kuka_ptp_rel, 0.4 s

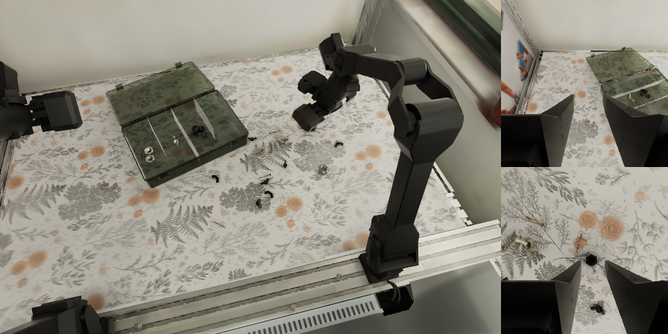R joints -2 112 79 -45 -7 -29, 409 -299 50, 22 12 -97, 47 -88 0, 29. L joints -1 71 74 -46 0 0, 352 300 281, 74 -1 -67, -2 -100 -1, 35. Camera -119 7 716, 52 -12 -84, -23 -97 0

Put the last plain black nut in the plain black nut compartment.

R: PTP_REL {A1 -0.16, A2 1.79, A3 -3.05, A4 4.69, A5 -0.30, A6 -1.56}
R: GRIP(26.2)
L: GRIP(35.1)
